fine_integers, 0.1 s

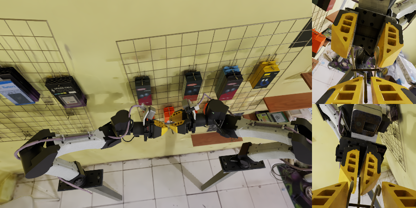R 138 -56 448, 3 100 -5, 94 -4 -35, 36. L 124 -22 430, -6 -99 -10, -81 -1 59, 7. Camera -192 29 1144, 52 -3 -85, -10 -99 -2
13806,-5602,44762,-14128,-9549,-9493,3606,12392,-2242,43023,15075,-8178,6616,707

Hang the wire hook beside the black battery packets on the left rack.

13842,-5666,44764,-14133,-9551,-9483,0,12403,-2240,42925,15080,-8178,6612,0
